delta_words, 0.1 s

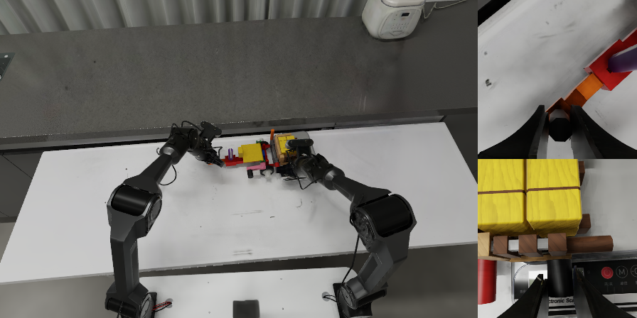R 179 876 511, -8 86 50, 99 2 12, 18. L -115 862 548, 22 93 30, 80 1 -60, 16. Camera 933, -1 85 53, 100 2 0

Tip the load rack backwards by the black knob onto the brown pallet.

R open 13 L close 16
